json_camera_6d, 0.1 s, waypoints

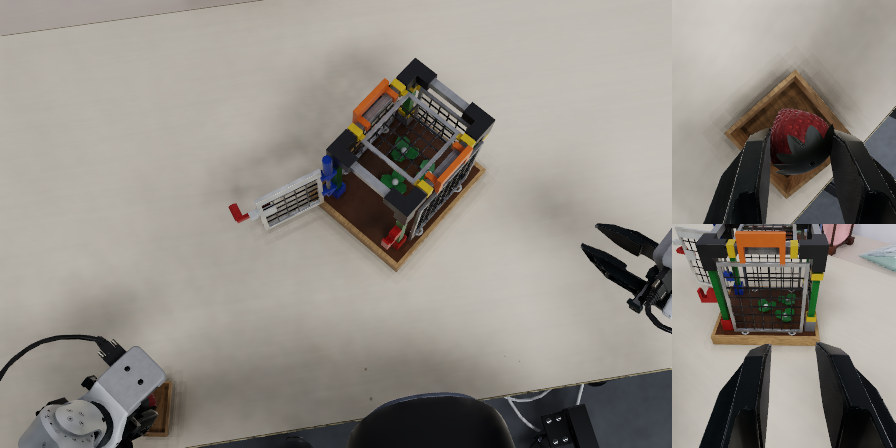R 282 18 791, -72 -52 46, 65 -73 21, 25. L -228 212 859, 23 4 97, 74 64 -20, 31. Camera 938, 0 -29 -96
{"right": {"position": [0.282, 0.018, 0.791], "rotation": [-0.224, -0.454, -0.863, 0.654, -0.726, 0.213], "gripper": 0.025}, "left": {"position": [-0.228, 0.212, 0.859], "rotation": [0.628, -0.769, -0.118, 0.743, 0.638, -0.203], "gripper": 0.031}}

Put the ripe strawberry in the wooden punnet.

{"right": {"position": [0.283, 0.018, 0.790], "rotation": [-0.215, -0.464, -0.860, 0.658, -0.719, 0.223], "gripper": 0.025}, "left": {"position": [-0.236, 0.214, 0.860], "rotation": [0.629, -0.772, -0.091, 0.751, 0.634, -0.186], "gripper": 0.028}}
